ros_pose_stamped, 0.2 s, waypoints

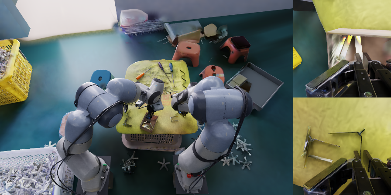R 365 -319 26, -8 3 -100, 37 -93 -6, 13. L 311 -52 45, -38 17 -91, 83 -37 -42, 10. Camera -190 -26 1188, 52 -1 -85, -2 -100 0
right_pose: {position: {x: 0.3654, y: -0.3185, z: 0.0262}, orientation: {x: -0.981, y: -0.188, z: 0.038, w: 0.021}}
right_gripper: {position: 0.0134}
left_pose: {position: {x: 0.3107, y: -0.0515, z: 0.0447}, orientation: {x: -0.820, y: -0.530, z: 0.117, w: 0.182}}
left_gripper: {position: 0.0103}

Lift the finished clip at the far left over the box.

right_pose: {position: {x: 0.3662, y: -0.3193, z: 0.0267}, orientation: {x: -0.982, y: -0.186, z: 0.039, w: 0.023}}
right_gripper: {position: 0.0000}
left_pose: {position: {x: 0.3108, y: -0.0515, z: 0.0447}, orientation: {x: -0.821, y: -0.529, z: 0.117, w: 0.181}}
left_gripper: {position: 0.0241}
